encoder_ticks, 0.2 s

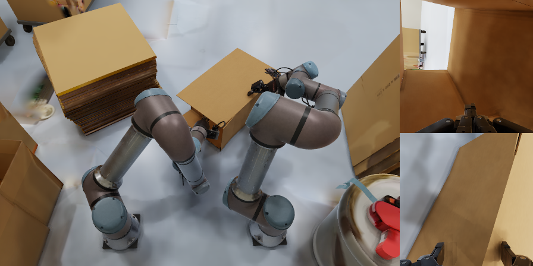R joints 60 -77 105 -105 -51 -19, 576 -295 178, 17 62 -76, 20 74 64, 76. L joints 29 -47 126 -229 -52 -109, 547 -74 83, 87 -29 -39, -37 12 -92, 1. Camera -335 -2 1211, 57 -2 -82, -2 -100 1
2727,1171,3246,851,1464,1833,76,2374,1509,3483,-555,1460,804,1

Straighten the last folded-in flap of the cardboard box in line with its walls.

2727,1171,3246,851,1464,1833,77,2397,1519,3445,-531,1451,810,0
